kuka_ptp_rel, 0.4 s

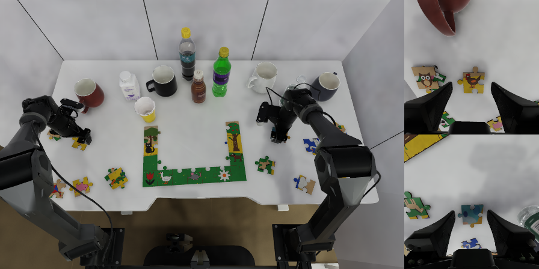R joints 3 111 -75 -2 58 -66, 363 -289 26, -2 -1 -100, 95 -33 -1, 67. L joints 19 109 -75 0 58 39, 347 428 29, 0 -1 -100, -32 -95 0, 81. Camera 0 -8 850, 39 -1 -92, -1 -100 0

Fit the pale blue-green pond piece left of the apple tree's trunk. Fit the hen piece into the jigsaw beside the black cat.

R: PTP_REL {A1 -0.02, A2 0.27, A3 0.70, A4 -0.04, A5 -1.52, A6 -0.18}
R: GRIP(66.1)
L: PTP_REL {A1 0.14, A2 0.38, A3 0.75, A4 -0.02, A5 -1.14, A6 0.15}
L: GRIP(81.5)
